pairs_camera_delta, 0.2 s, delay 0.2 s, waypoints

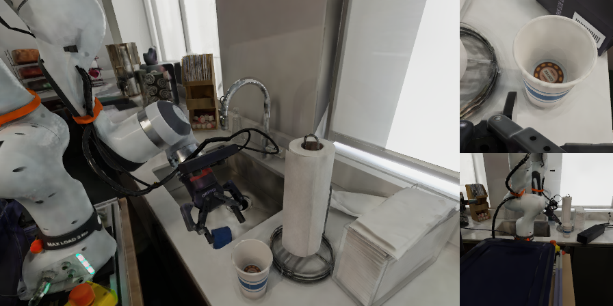R -2 182 533, 50 85 -18, -76 34 -55, 88. Camera 550, -8 -87 -48

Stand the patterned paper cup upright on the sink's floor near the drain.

position x=+11 y=+13 z=+7 rotation rx=-0.2 ry=+1.5 rz=-1.7
